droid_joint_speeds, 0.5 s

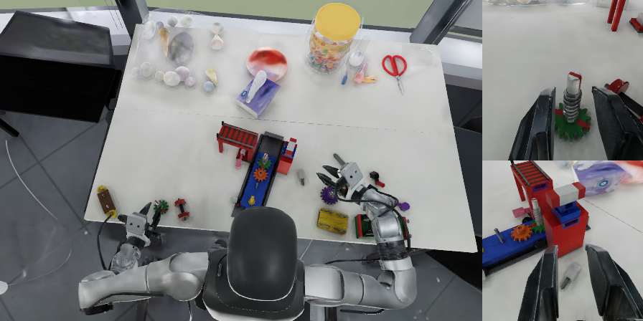R joints -7 -72 -10 -18 61 28 38, 299 -173 160, 61 69 -38, 75 -66 0, 22. L joints 39 81 -32 -1 -66 -66 -3, 178 294 64, 95 -19 -26, -20 -98 0, 28. Camera -41 37 993, 39 2 -92, 9 -100 2

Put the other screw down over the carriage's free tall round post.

[0.00, 0.00, 0.00, 0.00, 0.00, 0.00, 0.00, 0.74, -0.07, -0.01, 0.00, -0.01, 0.01, 0.08, 0.02, 0.67]
